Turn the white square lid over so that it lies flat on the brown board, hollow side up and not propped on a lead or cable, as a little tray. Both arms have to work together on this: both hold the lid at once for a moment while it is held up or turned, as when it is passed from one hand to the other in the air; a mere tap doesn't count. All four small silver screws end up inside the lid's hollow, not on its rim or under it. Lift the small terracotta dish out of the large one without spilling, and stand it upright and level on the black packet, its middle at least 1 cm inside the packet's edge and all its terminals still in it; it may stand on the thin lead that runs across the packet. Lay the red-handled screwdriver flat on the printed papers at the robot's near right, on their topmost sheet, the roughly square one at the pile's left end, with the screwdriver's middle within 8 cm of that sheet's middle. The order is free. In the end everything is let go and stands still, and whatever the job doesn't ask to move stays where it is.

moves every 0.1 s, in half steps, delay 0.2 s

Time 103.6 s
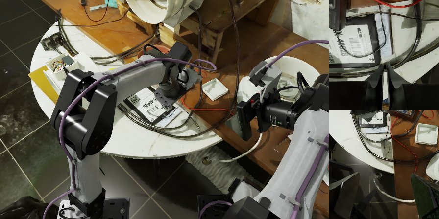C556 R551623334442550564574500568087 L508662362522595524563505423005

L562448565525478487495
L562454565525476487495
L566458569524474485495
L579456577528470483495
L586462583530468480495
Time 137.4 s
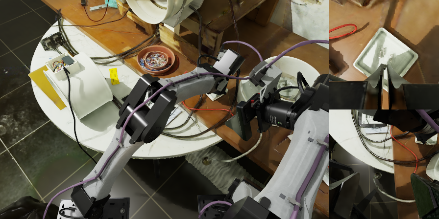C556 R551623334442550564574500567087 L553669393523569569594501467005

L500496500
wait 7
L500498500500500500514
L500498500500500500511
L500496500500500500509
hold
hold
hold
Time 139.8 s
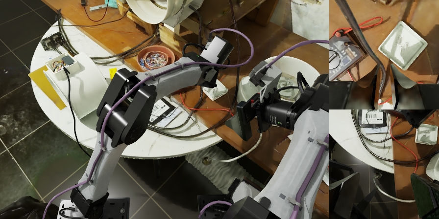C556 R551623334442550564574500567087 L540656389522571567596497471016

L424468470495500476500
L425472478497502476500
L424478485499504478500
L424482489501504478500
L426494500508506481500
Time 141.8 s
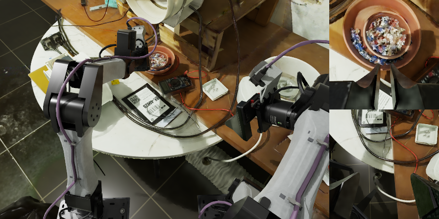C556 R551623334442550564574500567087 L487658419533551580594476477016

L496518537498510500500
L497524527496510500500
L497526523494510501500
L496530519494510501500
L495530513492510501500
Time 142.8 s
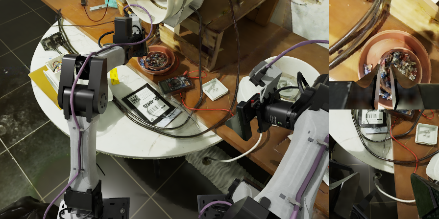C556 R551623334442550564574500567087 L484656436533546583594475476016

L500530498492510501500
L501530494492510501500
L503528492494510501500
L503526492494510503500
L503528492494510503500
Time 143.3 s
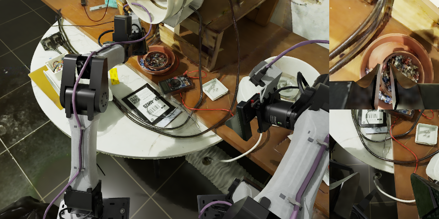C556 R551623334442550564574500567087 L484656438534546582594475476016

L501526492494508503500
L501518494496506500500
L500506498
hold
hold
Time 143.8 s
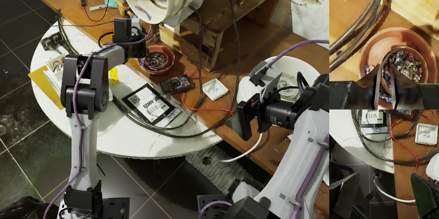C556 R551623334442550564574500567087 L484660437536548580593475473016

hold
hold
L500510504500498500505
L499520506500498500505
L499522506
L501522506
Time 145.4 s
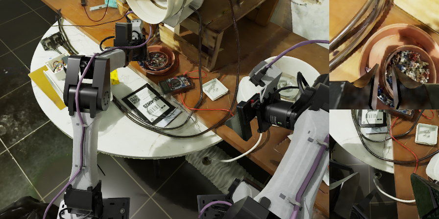C556 R551623334442550564574500567087 L484665438537548579593475472020

L501518494
L502516496
L502508498
L500506498
L498506498
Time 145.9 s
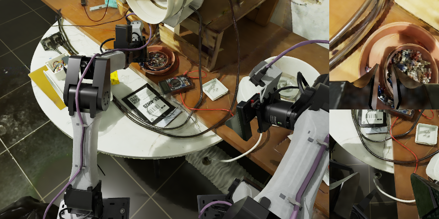C556 R551623334442550564574500567087 L484667438537548580593475472020

L498506498
L498506498
L498506498
L498506498
L498506498
L498506498
L500506498
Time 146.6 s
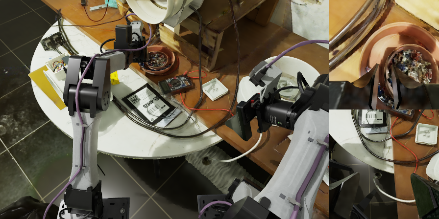C556 R551623334442550564574500567087 L484667438537547580593475472020

L500504498
L502504498
L500504498
L500504498
L500504498
L500504498
L500504498
L500504498
L500504498
L500504498498500500479
L500504498498500500479
L500504498498500500490
L498504498498500502495
L498504498498500502495
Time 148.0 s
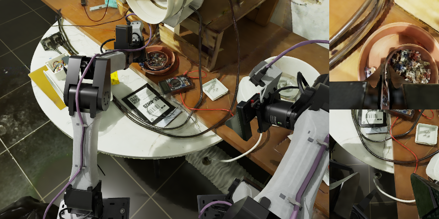C556 R551623334442550564574500567087 L484667438537547580593474472005

L500504498500500502495
L498504498
L498504498
L498504498
L500504498
L498504498
L498504498
L498504498
L498504498
L498478498501500494495
L498452498505500487495
L502428498508502481495
L504404498511502477495
L504406498512502479495
L506406499512504481495
L508406503514506484495
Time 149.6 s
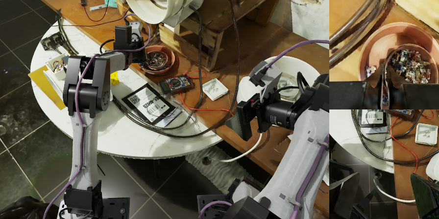C556 R551623334442550564574500567087 L484667438537547580592472474005

L511406505514506484495
L511406505515506486495
L511406505515506486495
L511408505517506488495
L511410509519506490495
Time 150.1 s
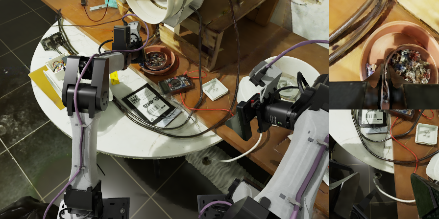C556 R551623334442550564574500567087 L483667437537547580592469476005

L511418511519506492495
L510438513517504494496
L506464513512502497496
L502482514510500499496
L499490512508498501496
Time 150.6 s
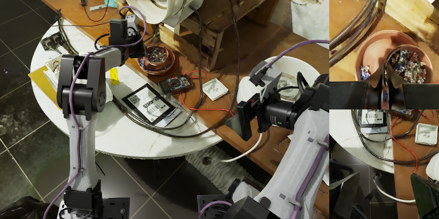C556 R551623334442550564574500567087 L485657436542542580589465472005

L497492512506498501496
L497496510
L497500506
L499500506
L497502506
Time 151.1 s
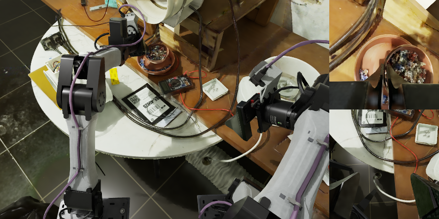C556 R551623334442550564574500567087 L485655437543540581589465470005

L497502506
L496504504
L496506502
L498510500
L498510500
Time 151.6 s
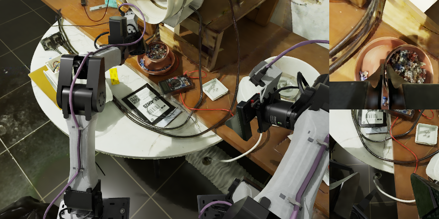C556 R551623334442550564574500567087 L485654438543539582589465470005

L498510500
L498510500
L500510500
L500510500
L500510500
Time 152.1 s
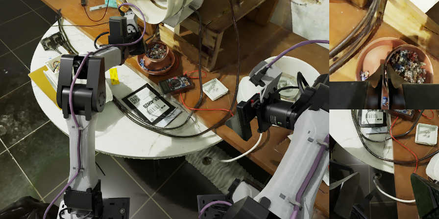C556 R551623334442550564574500567087 L485654438542539582589466471005

L482488504
L464466506498496500496
L446450506498492500496
L436450499496492500496
L440454483492484501496
L446448470492478501496
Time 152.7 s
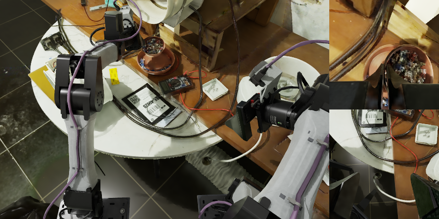C556 R551623334442550564574500567087 L480649441539537584590466473005

L466446454494466501496
L477446440496456498496
L486462429494448497496
L494476430494444497496
L500486426495442494496
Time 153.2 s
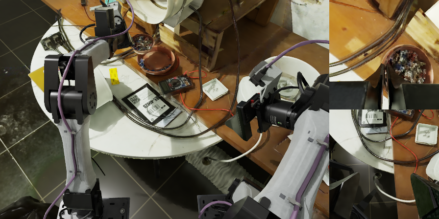C556 R551623334442550564574500567087 L469645437522541588594468492005

L495488420497440494496
L488484427500444496496
L483476438504450496496
L481476444506456495496
L481484440504458496496
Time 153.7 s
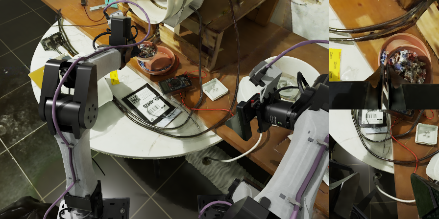C556 R551623334442550564574500567087 L472646424496546588593469521005

L485494423502452496496
L489500407500446496496
L488514395498442498496
L481526389498440498496
L472524413498450500496
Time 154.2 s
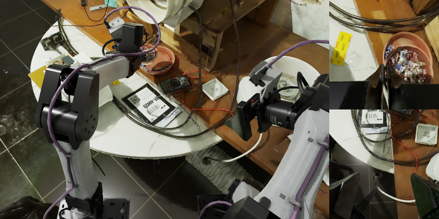C556 R551623334442550564574500567087 L473645415475545586585467542005

L462538414496452502496
L462546414498450502496
L465538423496460502496
L469536427496466504496
L470532435496468504496
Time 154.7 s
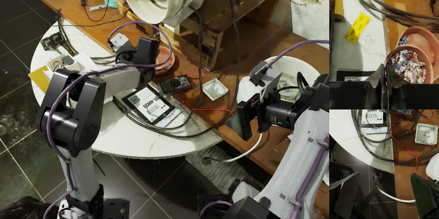C556 R551623334442550564574500567087 L473651403456546577571466561005

L468540431497468506496
L468546429495468509496
L467554427493470511496
L466558427491470511496
L464562428489470513496
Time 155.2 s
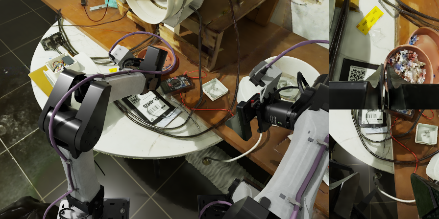C556 R551623334442550564574500567087 L473655397447545571561461570005

L463568426486472516496
L461578426484472516496
L462578428484474518496
L460570432486478518496
L461562440486482520496
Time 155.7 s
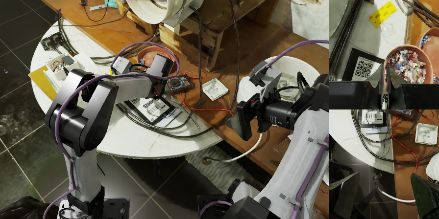C556 R551623334442550564574500567087 L473661391440547565550459576005

L462552446488486519496
L462550450486488522496
L462544450487492524496
L462542452485492524496
L464540454487494524496
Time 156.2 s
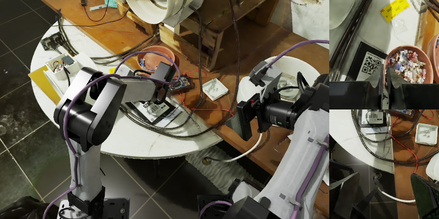C556 R551623334442550564574500567087 L472667389437548561544458579005

L465540458488494521496
L465542458488494521496
L467536459488494521496
L467530461488494521496
L467524461490494521496
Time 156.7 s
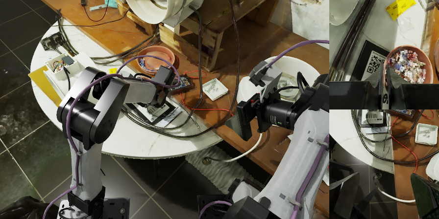C556 R551623334442550564574500567087 L472671388436548560544460580005

L468522463490494521496
L468522463490494521496
L469522461490496521496
L472520465490496519496
L477512474492496515496
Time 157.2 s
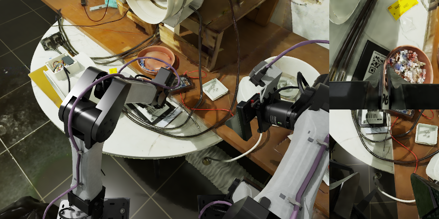C556 R551623334442550564574500567087 L471672387434547559544461581005

L484502486495498509496
L489502489495498507496
L493504491494500505496
L495504493494500503496
L497504494
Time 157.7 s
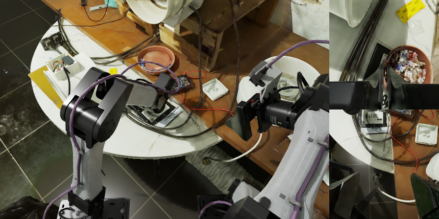C556 R551623334442550564574500567087 L468674384431544557545465582004

L497504494
L497504494
L497504494
L499504494
L499504494
L500504496
L500504496
L500504496
L500504496
L500504496
L500504496
L500504496
L500504496496502500518
L500504496496502500518
L502502500498502498515
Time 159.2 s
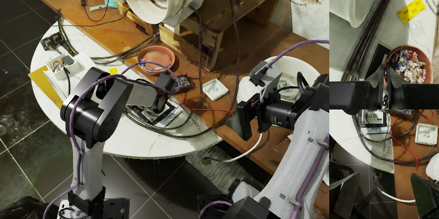C556 R551623334442550564574500567087 L468674384430544557545466582006

L507498507506500495500
L509498511507500493500
L509498509507500493500
L507498509507500493500
L507498509507500493500
L507498507506500495500
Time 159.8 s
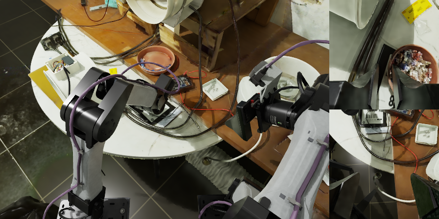C556 R551623334442550564574500567087 L467674382429544555547470583022

L504476504
L500454498
L499430492
L501406488
L513386470
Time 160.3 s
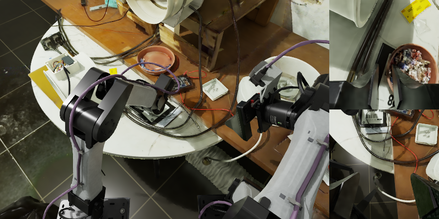C556 R551623334442550564574500567087 L467674382430545556546469583022

L529376458
L526404465
L507436475
L488464485500494504500
L485472494502494504500
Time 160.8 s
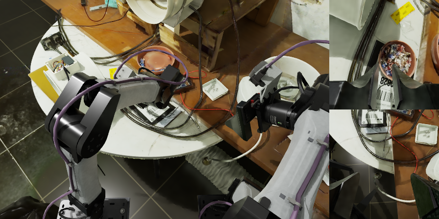C556 R551623334442550564574500567087 L473659377433546558548467581022

L490470499506494501500
L492468503508494501500
L493470505508496501500
L495472507508498501500
L494480503
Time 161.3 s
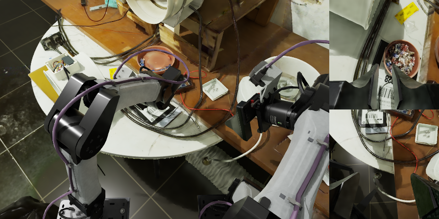C556 R551623334442550564574500567087 L472658375432547556547469583022

L494488503
L496494502
hold
hold
hold
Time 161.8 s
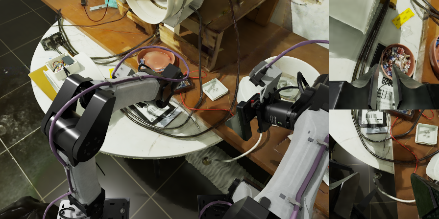C556 R551623334442550564574500567087 L472654376431544557546467582022

hold
hold
hold
hold
hold
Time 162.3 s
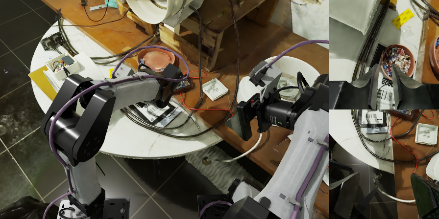C556 R551623334442550564574500567087 L471654376431544557546467582022

hold
hold
hold
hold
hold
